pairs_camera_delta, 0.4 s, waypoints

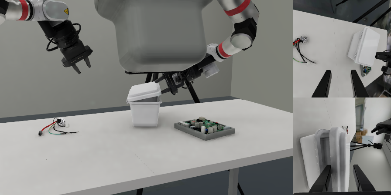R 58 -49 1301, -89 45 -7, -43 -88 -19, 45. L -253 -119 1185, 28 67 69, 82 -54 20, 39. Camera 382, 0 -98 -20

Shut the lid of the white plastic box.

R: position x=+9 y=+20 z=+6 rotation rx=+0.1 ry=+0.2 rz=+0.2 grip=-1 | L: position x=+0 y=+0 z=+0 rotation rx=+0.0 ry=-0.1 rz=+0.0 grip=+1
